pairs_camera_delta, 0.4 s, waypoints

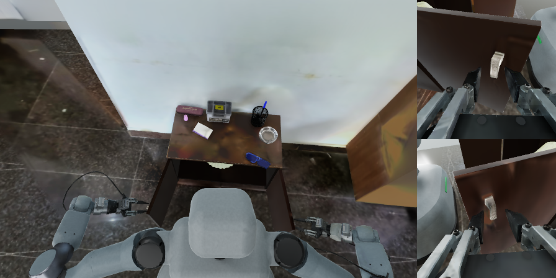R 418 410 1240, -85 -3 52, 31 -83 46, 36. L -309 343 1281, 89 13 43, 10 88 -47, 36. Camera 1207, -1 -49 -87

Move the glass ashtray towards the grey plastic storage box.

R: position x=+33 y=-25 z=-9 rotation rx=+0.4 ry=+3.2 rz=-3.5 grip=+6 | L: grip=+1
